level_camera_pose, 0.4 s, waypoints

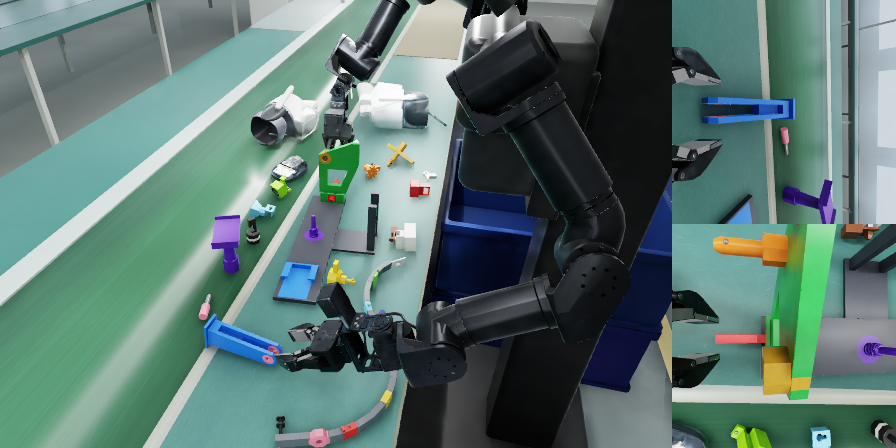R 4 694 1310, -4 96 -26, -99 0 16, 32. L -93 742 647, -86 40 30, 33 0 94, 57. Camera 788, 0 57 82, 100 0 0
R501674578496596474401500516032 L477685412414540530533500594057

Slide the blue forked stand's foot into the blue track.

L466690416414540530533500594055
